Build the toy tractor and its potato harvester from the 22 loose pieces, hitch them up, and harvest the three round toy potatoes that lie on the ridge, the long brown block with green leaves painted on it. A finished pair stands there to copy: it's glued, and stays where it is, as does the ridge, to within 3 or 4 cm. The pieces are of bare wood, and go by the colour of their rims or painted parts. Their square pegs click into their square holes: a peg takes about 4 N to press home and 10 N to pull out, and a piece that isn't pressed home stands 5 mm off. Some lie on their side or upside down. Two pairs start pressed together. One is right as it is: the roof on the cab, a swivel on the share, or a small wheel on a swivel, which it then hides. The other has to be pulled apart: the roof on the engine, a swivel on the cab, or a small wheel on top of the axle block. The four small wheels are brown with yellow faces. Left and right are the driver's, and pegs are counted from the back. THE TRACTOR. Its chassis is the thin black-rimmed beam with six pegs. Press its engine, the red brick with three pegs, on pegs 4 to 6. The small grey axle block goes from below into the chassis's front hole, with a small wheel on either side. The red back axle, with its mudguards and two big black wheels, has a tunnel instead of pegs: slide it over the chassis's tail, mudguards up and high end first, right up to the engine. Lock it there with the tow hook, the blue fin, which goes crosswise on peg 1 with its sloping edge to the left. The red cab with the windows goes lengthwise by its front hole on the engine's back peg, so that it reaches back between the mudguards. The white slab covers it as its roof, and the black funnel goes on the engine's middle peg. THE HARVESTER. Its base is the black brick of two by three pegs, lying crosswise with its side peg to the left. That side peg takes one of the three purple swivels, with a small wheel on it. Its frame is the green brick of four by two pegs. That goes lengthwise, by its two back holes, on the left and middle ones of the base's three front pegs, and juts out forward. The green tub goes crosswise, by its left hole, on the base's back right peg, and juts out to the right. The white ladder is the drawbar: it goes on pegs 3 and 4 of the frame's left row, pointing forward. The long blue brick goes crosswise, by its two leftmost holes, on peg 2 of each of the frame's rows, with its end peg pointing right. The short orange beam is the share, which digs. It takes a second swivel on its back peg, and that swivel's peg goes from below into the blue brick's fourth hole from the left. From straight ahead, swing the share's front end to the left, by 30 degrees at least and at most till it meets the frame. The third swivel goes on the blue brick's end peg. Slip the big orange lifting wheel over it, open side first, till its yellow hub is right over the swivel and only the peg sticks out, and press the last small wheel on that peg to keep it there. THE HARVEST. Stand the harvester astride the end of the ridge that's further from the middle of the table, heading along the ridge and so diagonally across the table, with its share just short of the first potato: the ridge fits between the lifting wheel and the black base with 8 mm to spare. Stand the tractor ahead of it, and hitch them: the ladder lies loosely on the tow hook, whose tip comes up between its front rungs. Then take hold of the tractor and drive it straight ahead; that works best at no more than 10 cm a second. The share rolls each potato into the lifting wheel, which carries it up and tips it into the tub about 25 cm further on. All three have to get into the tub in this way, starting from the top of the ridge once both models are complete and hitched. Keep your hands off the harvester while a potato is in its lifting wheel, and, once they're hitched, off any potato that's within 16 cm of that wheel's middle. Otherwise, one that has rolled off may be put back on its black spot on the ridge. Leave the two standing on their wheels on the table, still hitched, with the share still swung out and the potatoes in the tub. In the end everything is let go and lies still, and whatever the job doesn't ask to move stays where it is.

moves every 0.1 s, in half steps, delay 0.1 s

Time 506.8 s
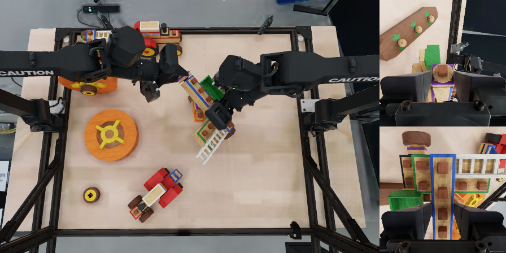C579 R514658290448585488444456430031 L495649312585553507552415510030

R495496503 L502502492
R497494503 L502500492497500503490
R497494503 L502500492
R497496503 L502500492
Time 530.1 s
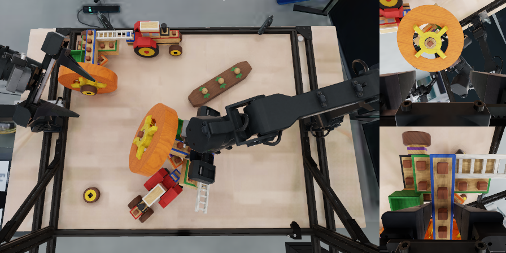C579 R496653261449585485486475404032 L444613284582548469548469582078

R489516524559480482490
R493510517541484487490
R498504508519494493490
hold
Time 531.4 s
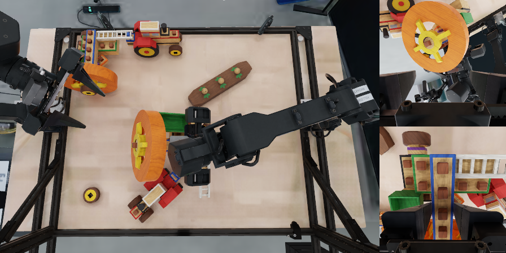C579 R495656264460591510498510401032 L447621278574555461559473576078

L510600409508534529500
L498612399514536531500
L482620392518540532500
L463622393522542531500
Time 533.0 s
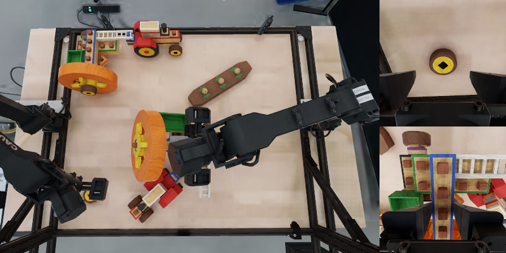C579 R495656264460591510498510401032 L414689231498597475600500495078

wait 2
L501508496
L502518494
L500524494
L499522496
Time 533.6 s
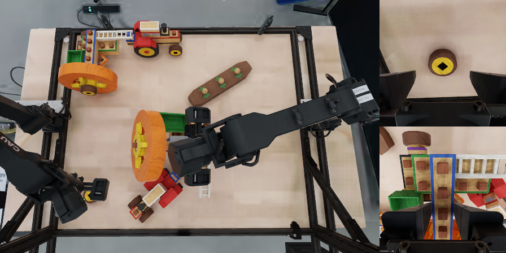C579 R495656264460591510498510401032 L414691230499597474600500495078

L501514498
L501512496
L499514496
L499518498
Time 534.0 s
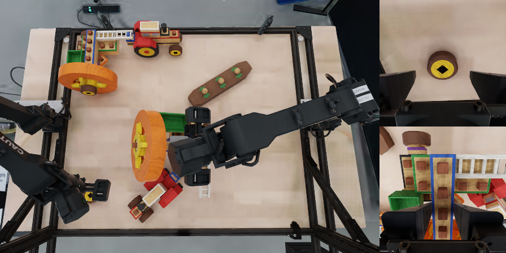C579 R495656264460591510498510401032 L414694229499597474600500495078

L499516496
L499514498
L499510498
L501510498
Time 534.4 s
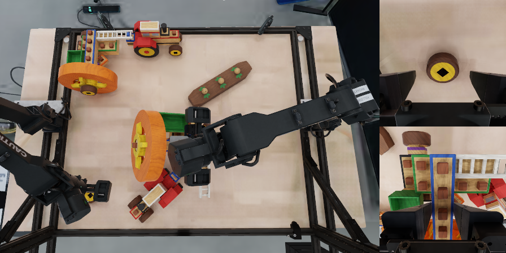C579 R495656264460591510498510401032 L414696228499597474600500495078

L501508498
L500508500
L501508498
L500510500
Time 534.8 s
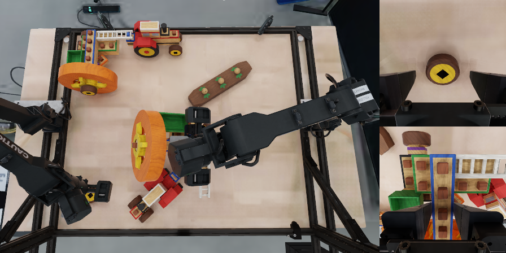C579 R495656264460591510498510401032 L414698228499597474600500495078

L499510498
L499512498
L499510498
L501510498
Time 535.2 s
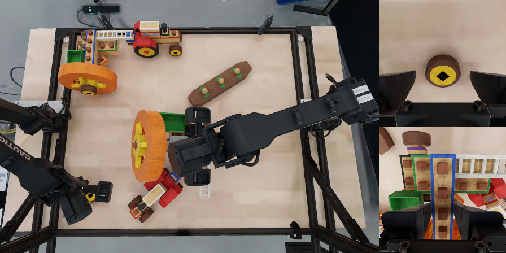C579 R495656264460591510498510401032 L414699227499597474600500495078

L501510498
L501510498
L500506500500500500460
L500502500500500500460
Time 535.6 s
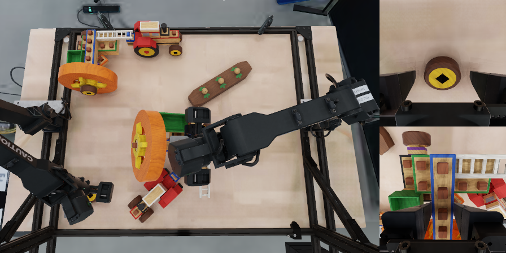C579 R495656264460591510498510401032 L414701227499597474600500495073

L499502502502500501460
L500500500500500500460
L500502500500500500460
L498502501500500500460
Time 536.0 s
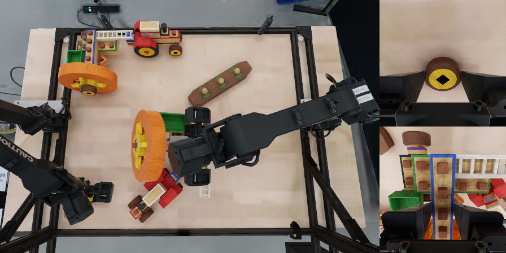C579 R495656264460591510498510401032 L414701227498597475600500495051

hold
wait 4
L508470500499500496490
L518440501496498493490
L543430504489492480490
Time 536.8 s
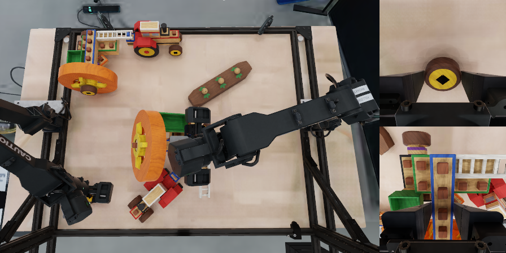C579 R495656264460591510498510401032 L414698227500596474600499495051

L558440509486486471490
L566446511483484466490
L564446515483484466490
L559446519485482466490
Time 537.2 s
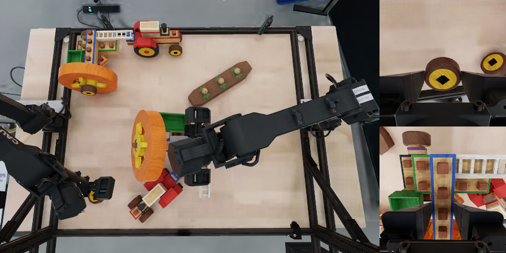C579 R495656264460591510498510401032 L425686229521592466598480505051

L558444523485482466490
L556444529487480467490
L556442531487480467490
L551438534487480467490
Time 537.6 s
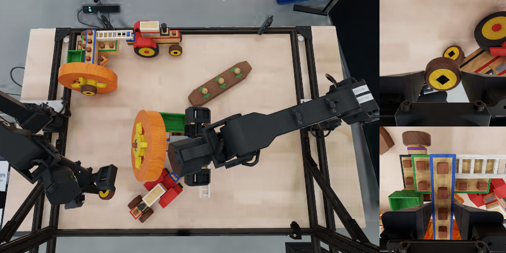C579 R495656264460591510498510401032 L438675234548579461588457522051

L548438537487480467490
L542438542487478467490
L537436544489478468490
L533432549487476467490
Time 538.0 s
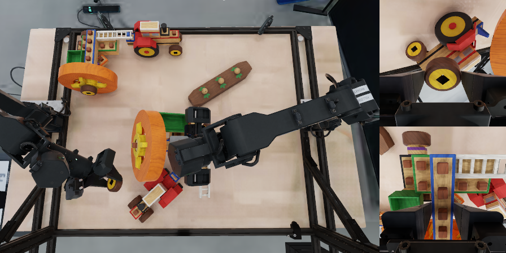C579 R495656264460591510498510401032 L446664240567564462574444536051

L528434552488476469490
L524436555488476469490
L521434556488476469490
L519438558488476469490
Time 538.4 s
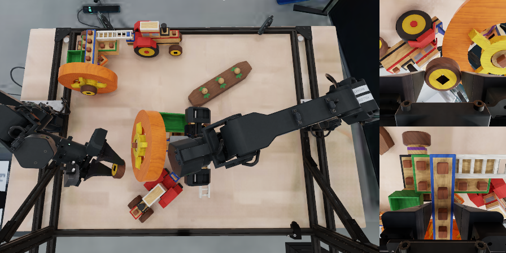C579 R495656264460591510498510401032 L452652250584545470554433551051

L514438560488476469490
L509460540494484479490
L507480519496492491490
L507496506
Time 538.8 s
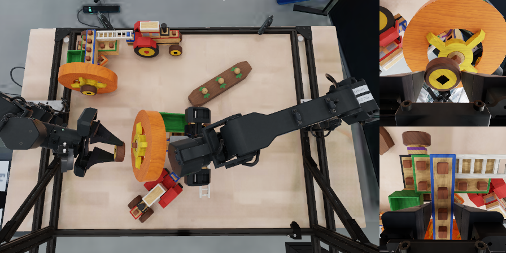C579 R495656264460591510498510401032 L455642259594528480535429562051

L506494508499498498490
L506492508499498496490
L507494506499498496490
L505492506499496496490
